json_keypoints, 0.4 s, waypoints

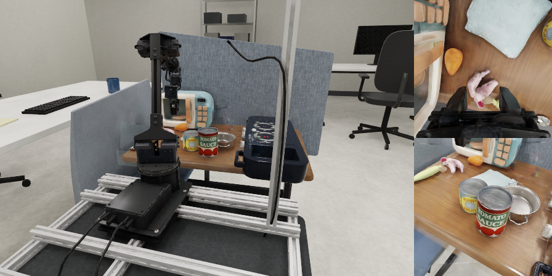R 376 128 106, 3 8 -100, -95 -31 -5, 41. Camera -478 -279 346, 89 29 -36, 31 -95 -1
{"arm": {"points": [372.6, 118.7, 225.9, 404.9, 137.4, 107.9, 347.4, 118.6, 104.8]}}

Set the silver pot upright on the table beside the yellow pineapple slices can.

{"arm": {"points": [386.3, 6.0, 224.5, 411.2, 8.3, 103.4, 351.7, 17.1, 106.2]}}
